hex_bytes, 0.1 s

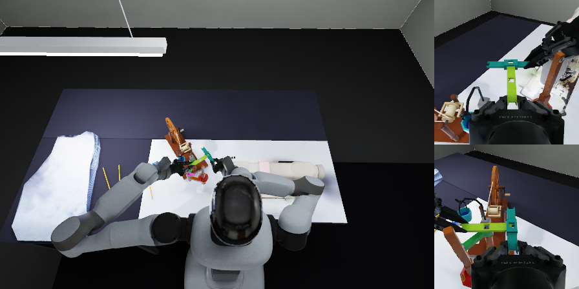R -31 1179 579, -44 64 63, 82 0 57, 18. L -134 1175 554, 62 63 47, 58 5 -81, 19. Camera 1427, 0 87 50, 100 0 0

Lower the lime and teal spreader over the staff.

800800800800800800FFF83E7FF841800800800FFF
